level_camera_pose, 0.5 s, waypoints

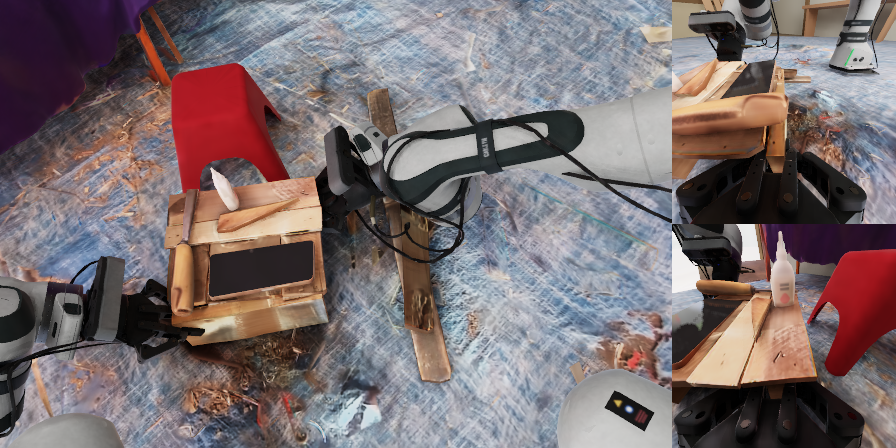R -126 792 483, -83 56 -10, -10 4 99, 24. L -294 788 280, 81 58 9, 11 0 -99, 23. Camera 856, -7 86 51, 100 8 0
R468698371417556490490504599024 L426697320581558509511500401023

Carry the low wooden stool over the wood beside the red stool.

R468699372418556490488500599000 L426699321581557510512500401000
